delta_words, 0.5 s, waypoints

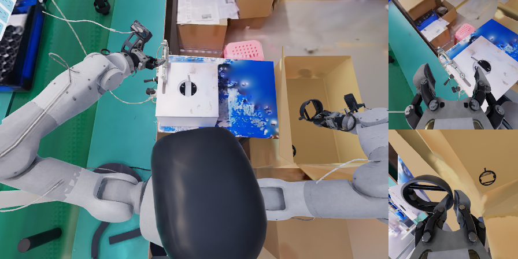R 561 785 283, -18 88 44, 63 45 -64, 6. L -159 612 497, 50 51 70, 76 12 -64, 97. Camera 960, 0 96 28, 100 0 0

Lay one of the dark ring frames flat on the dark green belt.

R left 40 up 34 away 28 tipleft 1 close 6 L right 13 up 2 near 3 tipaway 5 cw 6 tipright 1 close 9
